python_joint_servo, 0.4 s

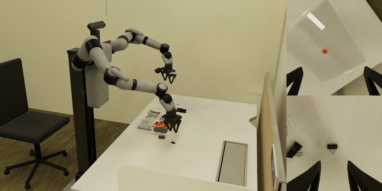R joints -50 23 -52 -66 -3 51 -52, 565 -163 84, 13 7 -99, 89 -45 9, 39. L joints -18 97 -19 -110 -16 -41 -65, 362 413 196, 0 0 -100, -71 70 0, 89. Camera 943 -1638 850, -34 88 -34, 93 36 0
right.servo_j([-0.865, 0.397, -0.914, -1.158, -0.049, 0.882, -0.916])
right.gripper.move(0.039)
left.servo_j([-0.319, 1.695, -0.324, -1.913, -0.285, -0.716, -1.126])
left.gripper.move(0.089)

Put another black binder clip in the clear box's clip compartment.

right.servo_j([-0.850, 0.387, -0.908, -1.140, -0.052, 0.864, -0.903])
right.gripper.move(0.040)
